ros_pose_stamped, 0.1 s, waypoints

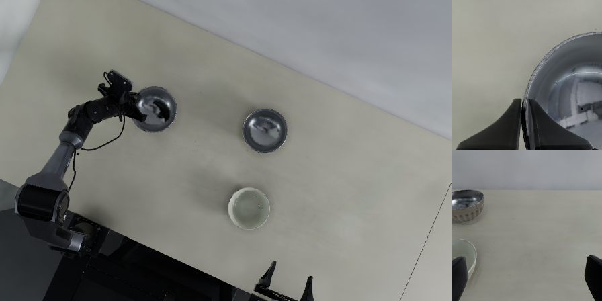R 176 -289 177, 95 5 -30, 5 -100 -2, 100. L 442 322 91, 47 -21 -86, -20 -97 14, 5. Camera 373 -3 1327, 3 1 -100, 42 -91 0
right_pose: {position: {x: 0.1756, y: -0.2891, z: 0.1765}, orientation: {x: -0.805, y: -0.015, z: -0.593, w: 0.020}}
right_gripper: {position: 0.0996}
left_pose: {position: {x: 0.4420, y: 0.3219, z: 0.0909}, orientation: {x: 0.961, y: -0.078, z: 0.250, w: 0.091}}
left_gripper: {position: 0.0053}

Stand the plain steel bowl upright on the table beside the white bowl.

left_pose: {position: {x: 0.4425, y: 0.3215, z: 0.0983}, orientation: {x: 0.960, y: -0.081, z: 0.253, w: 0.093}}
left_gripper: {position: 0.0000}
